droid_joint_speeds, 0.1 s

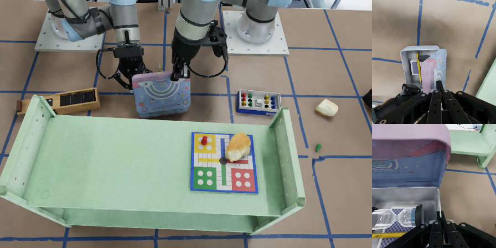R joints 120 -63 152 -221 -105 15, 359 -87 48, 70 11 -71, 16 -99 0, 3. L joints -110 -89 -118 -57 79 -120, 383 41 181, 3 -21 -98, 99 16 0, 1. Camera 889 38 807, -49 5 -87, 1 100 5

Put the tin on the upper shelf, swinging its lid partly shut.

[0.00, 0.00, 0.00, 0.00, 0.00, 0.00, 1.00, -0.02, 0.02, -0.06, 0.04, 0.00, -0.02, 1.00]
